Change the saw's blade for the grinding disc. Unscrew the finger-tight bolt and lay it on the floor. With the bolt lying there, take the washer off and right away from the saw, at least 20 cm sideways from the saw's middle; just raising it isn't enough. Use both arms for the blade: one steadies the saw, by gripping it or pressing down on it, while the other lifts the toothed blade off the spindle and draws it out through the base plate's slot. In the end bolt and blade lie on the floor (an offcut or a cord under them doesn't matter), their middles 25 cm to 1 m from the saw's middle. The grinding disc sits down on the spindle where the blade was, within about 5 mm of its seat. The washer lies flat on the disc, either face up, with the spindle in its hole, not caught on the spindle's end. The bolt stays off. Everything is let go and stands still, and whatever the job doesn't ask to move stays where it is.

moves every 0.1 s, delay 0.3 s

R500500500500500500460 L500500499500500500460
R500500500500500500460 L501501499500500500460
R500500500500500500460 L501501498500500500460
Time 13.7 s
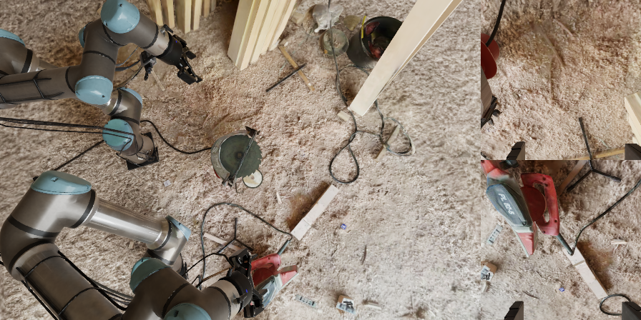C576 R514686215548587513472501596088 L464689374545588513473500596087

L501501498
R500500500500500500460 L501501498500500500460
R500500500500500500467 L501501499500500500460
R500500500500500500482 L500500499500500500470
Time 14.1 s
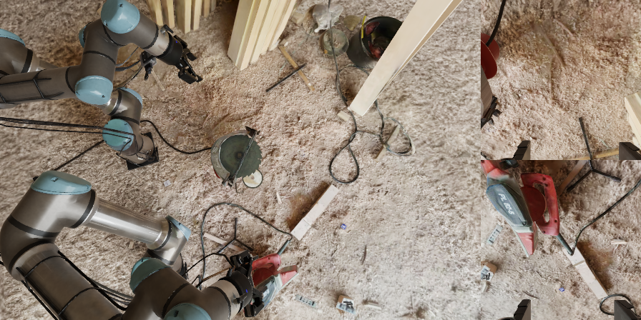C576 R514686215548587513472501596070 L464689374545588513473500596072

R500500500500500500482 L500500500500500500472
R500500500500500500489 L500500500500500500475
L500500500500500500487
hold
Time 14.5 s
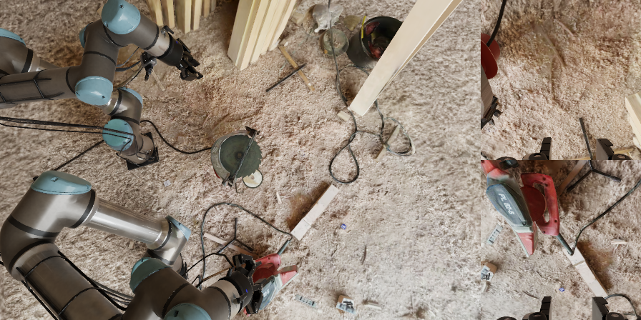C576 R514686215548587513472501596037 L464689373545589513473500596038

hold
hold
L503502497501502501500
L513507488502509504500
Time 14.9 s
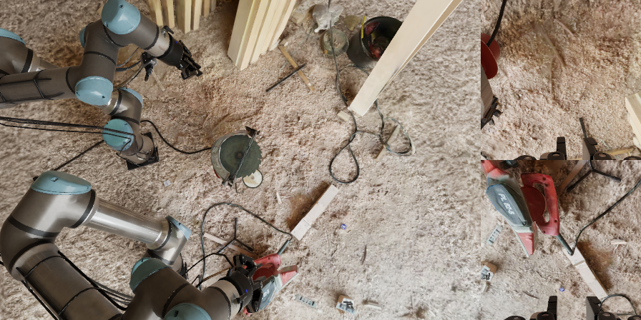C576 R514686215548587513472501596030 L464689373545589513473500596019

L526515473504519509500
L541524456506532514500
L554534437508543519500
L561544419510553522500
L564553404510561524500
L549543422508549519500
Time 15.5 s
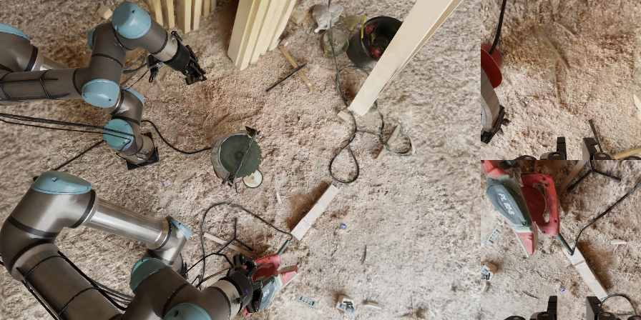C576 R514686215548587513472501596030 L469692368541591510486495599019

L545547415507551520500
L540550411506552520500
L536555405506555521500
L530556405505554520500
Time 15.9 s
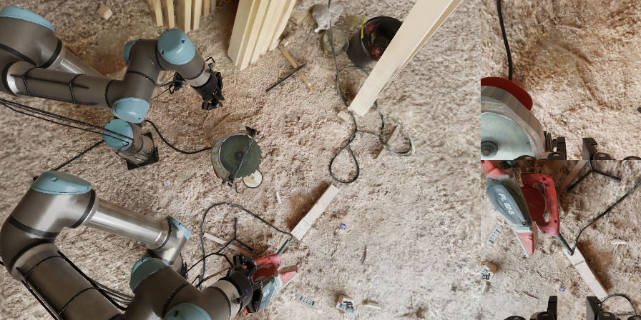C576 R514686215548587513472501596030 L483703348526597503531489594019

L523551415504547518500
L515540433502536513500
L509527455501524509500
L505516473501514505500
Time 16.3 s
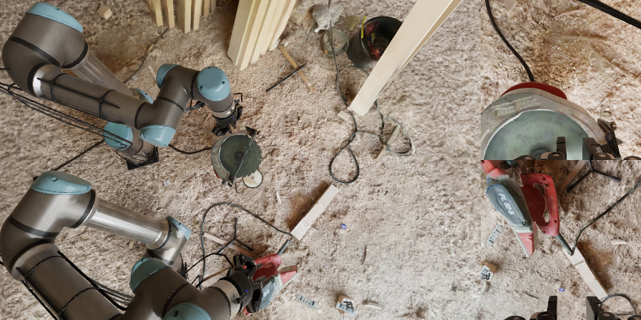C576 R514686215548587513472501596030 L492716327510600500570493572019

L502508486500507503500
L501504493500504501500
L501501497
hold
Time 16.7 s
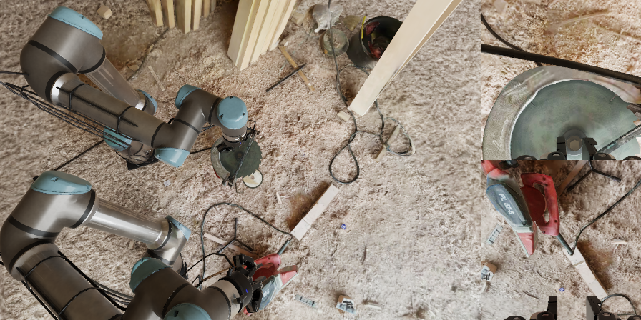C576 R514686215548587513472501596030 L495723315501600500585499553019

hold
hold
hold
hold
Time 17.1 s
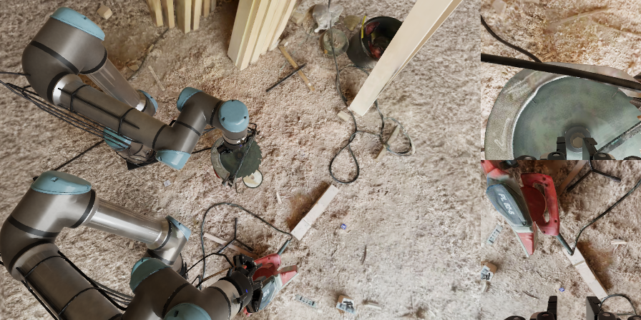C576 R514686215548587513472501596030 L495724313500600500586500551019

hold
L503515500500497500500
L508541500500493500500
L510555501500491500500
L508550502500492501500
L505536502500494501500
L502521502500497501500
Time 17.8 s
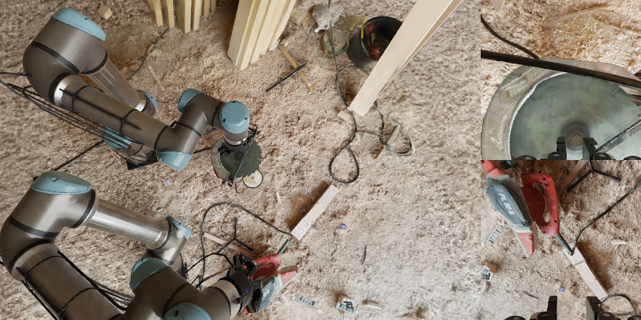C576 R514686215548587513472501596030 L496727313500600500585500552019

L500511501
L499506501
L499504501
L499502501
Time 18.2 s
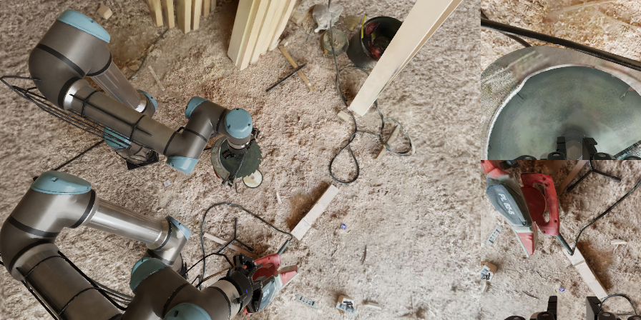C576 R514686215548587513472501596030 L498737313500600500582500557019

hold
hold
hold
hold
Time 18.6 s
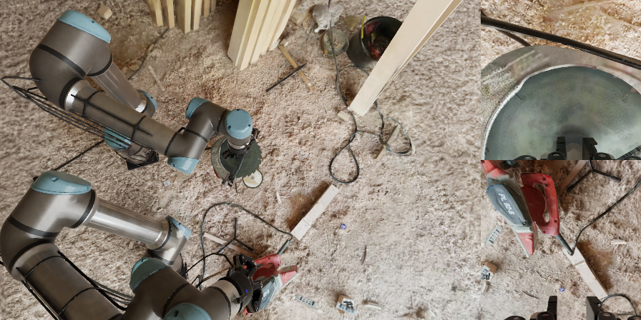C576 R514686215548587513472501596030 L498738313500600500582500557019

L500500500
L500501500
L500502500
L500503500
L500503500
L501503500
L501502500
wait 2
L500500500500500500481
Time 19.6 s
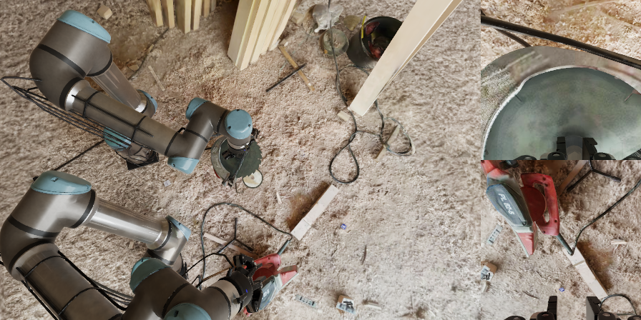C576 R514686215548587513472501596030 L498739314499600500582501557019

L500500500500500500481
L500500500500500500481
hold
L500500500500500500489
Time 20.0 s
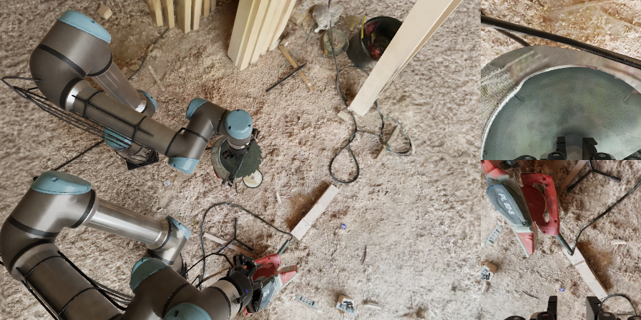C576 R514686215548587513472501596030 L498739314499600500582501557019

L500500500500500500489
L500500499500492500489
L499500499500484500490
L499500499500476500490
L499500498500471500490
L499500498501469500490
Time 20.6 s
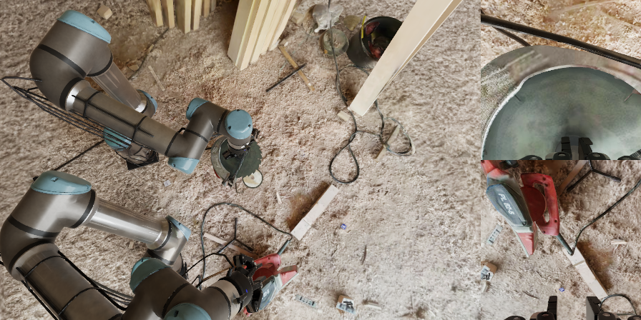C576 R514686215548587513472501596030 L498739314499600500581501558011

L498500498501468500490
L498500498501467500490
L498500498500467500490
L498500498500467500490
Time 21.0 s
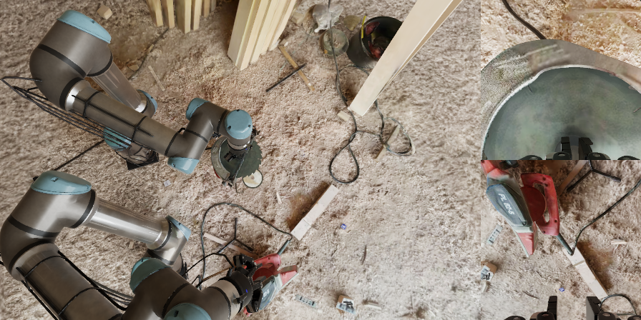C576 R514686215548587513472501596030 L498739313499600500567501575011

L498500498500467500490
L499500498500466500490
L499500498500466500490
L499499498500466500490
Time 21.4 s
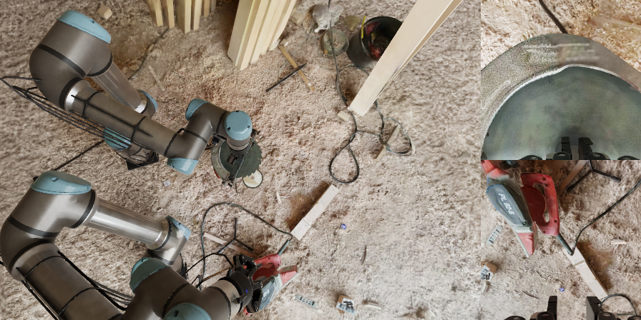C576 R514686215548587513472501596030 L498739313500600500544500590011

L500499498500466500490
L500498498500467500490
L500498498500467500490
L500498498500467500490
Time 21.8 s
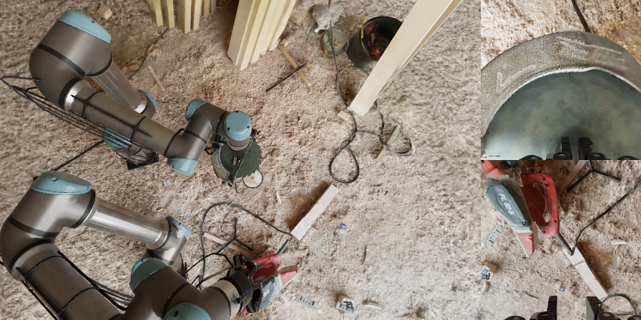C576 R514686215548587513472501596030 L497739312500600500517500598011

L500498498500467500490
L500490498500474500490
L500482499501482500490
L500483499501490500490
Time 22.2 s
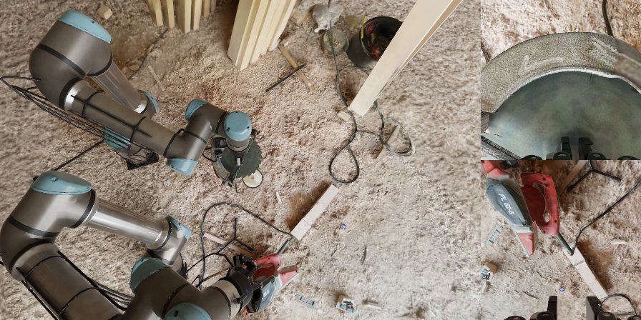C576 R514686215548587513472501596030 L497739312499600500490500599011

L500485500501495499490
L500490499
L500493499
L500496499
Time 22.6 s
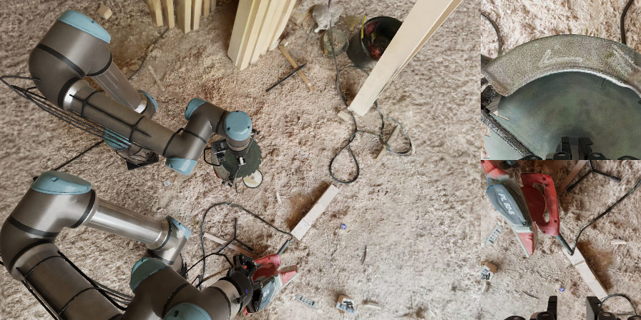C576 R514686215548587513472501596030 L497736312499600500473500596011

L500497499
L500498499
L500498500
hold
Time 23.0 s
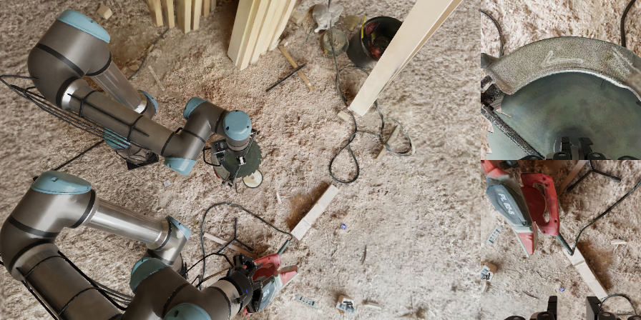C576 R514686215548587513472501596030 L497735312500600501471499596011

hold
hold
hold
hold
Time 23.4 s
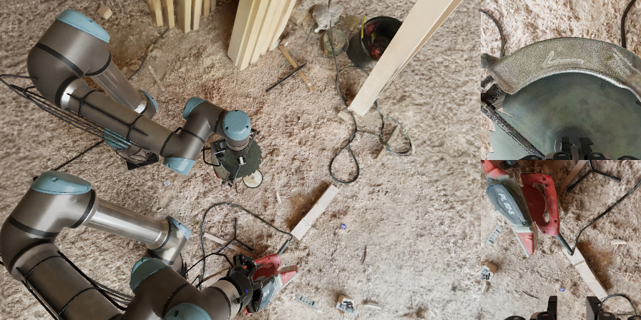C576 R514686215548587513472501596030 L497734311500600501471500596011

L501493523499498500490
L496475574499494500490
L486458622499489500490
L486461612500490500490
L480462608500490500490
L483474573500493500490
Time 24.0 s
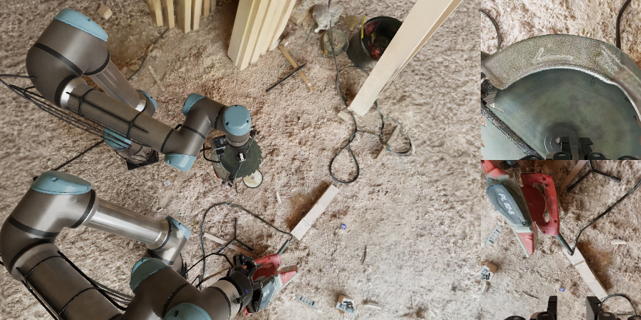C576 R514686215548587513472501596030 L497732318500600500470500595011

L488484546500496500490
L493491525
L496496512
L498498506
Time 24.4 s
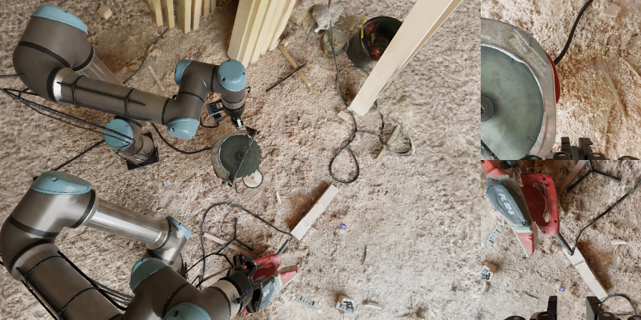C576 R514686215548587513472501596030 L494723343500600500462500593011

L499499503
hold
hold
hold
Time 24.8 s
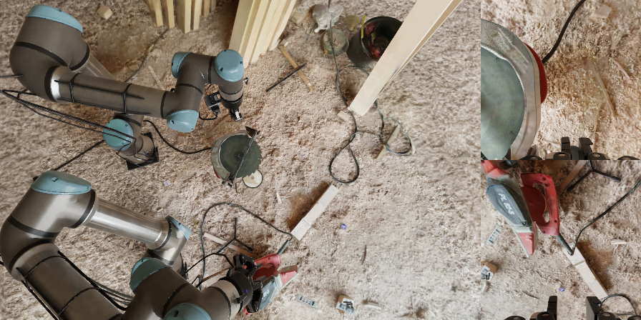C576 R514686215548587513472501596030 L492722348500600500461500592011

L503505502
L510520510500498500490
L518542522500497500490
L525569538500495501490
L528594554500493501490
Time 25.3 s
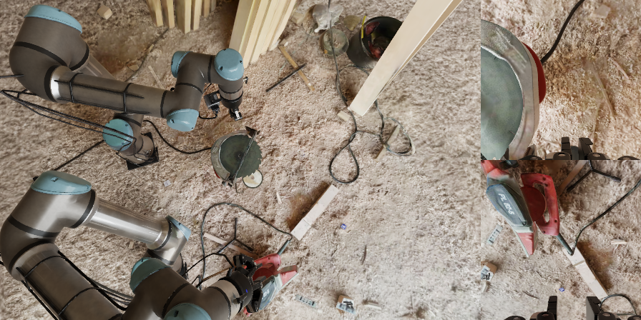C576 R514686215548587513472501596030 L492722348500600500461500592011

L525615568500492501490
L517595557500493501490
L509603563500493500490
L498607567500493500490
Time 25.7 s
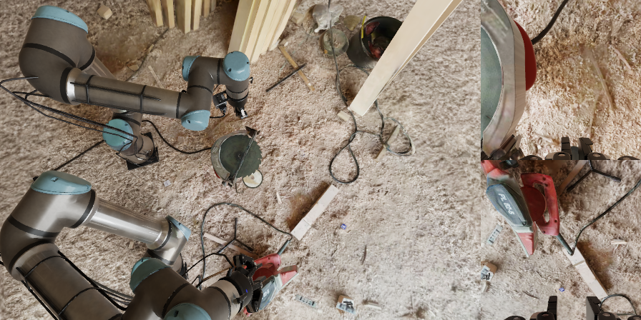C576 R514686215548587513472501596030 L498735356500600500457500590011

L496585553500494500490
L488589557500494500490
L481586554500494500490
L478581551500494500490
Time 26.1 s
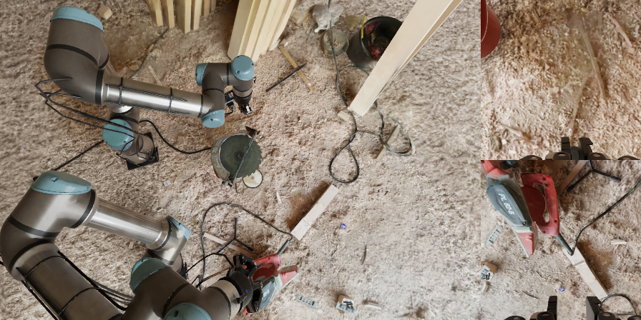C576 R514686215548587513472501596030 L501760371500600500452500588011

L479567541500495501490
L483547528500497501490
L489529516
L493516508
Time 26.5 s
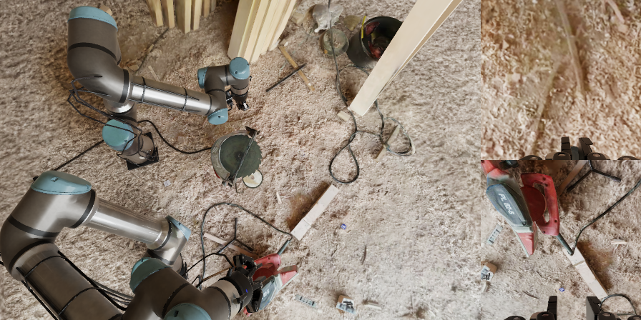C576 R514686215548587513472501596030 L498780385500600500448500585011

L496509504
L498505501
L498503500
L499502500
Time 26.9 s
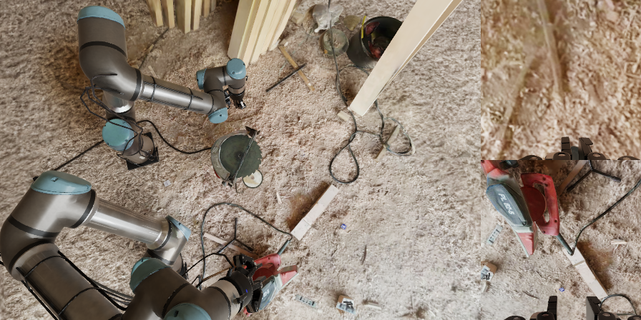C576 R514686215548587513472501596030 L495788390500600500446500584011

hold
hold
L500500500500500500535
L500500500500500500535
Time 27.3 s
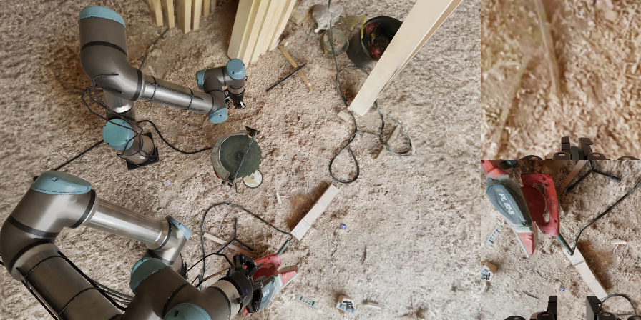C576 R514686215548587513472501596030 L494789390500600500446500584011

L500500500500500500535
L500500500500500500535
L500500500500500500531
L500500500500500500514
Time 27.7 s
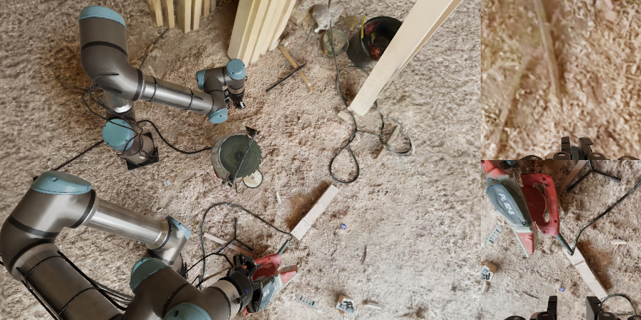C576 R514686215548587513472501596030 L494789390499600500446500584013

hold
hold
L503494497
L508479491500504500500
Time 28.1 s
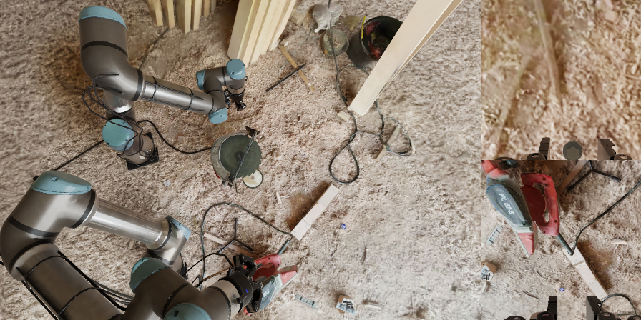C576 R514686215548587513472501596030 L494789390499600500446500584046

L516456480500509500500
L523427467500514499500
L524400454500520499500
L520376443500524499500
L513398453500519499500
L503387448500521500500
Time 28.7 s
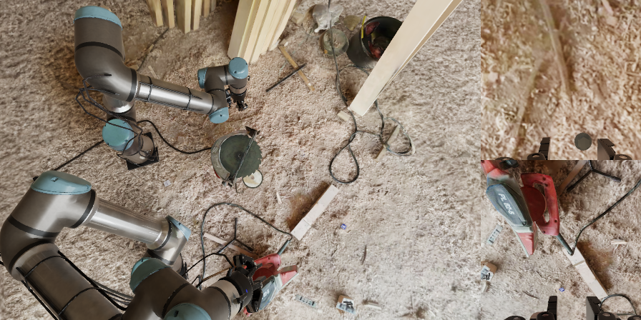C576 R514686215548587513472501596030 L497781386499600500451500587046

L492381446500522500500
L490405457500517500500
L482399456500519500500
L474403458500518500500
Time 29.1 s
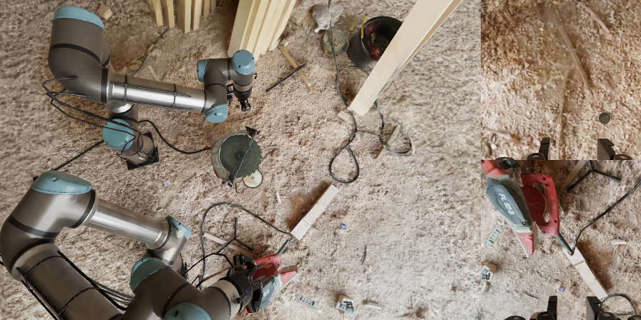C576 R514686215548587513472501596030 L501755374500600500467500594046

L471408461500517500500
L473424469500514499500
L479447479500510499500
L487468487500506499500
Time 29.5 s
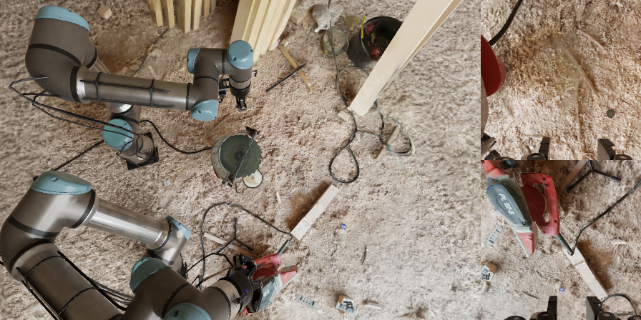C576 R514686215548587513472501596030 L498731363499600500482500598046

L493482493500503500500
L496490496
L498494498
L499496499
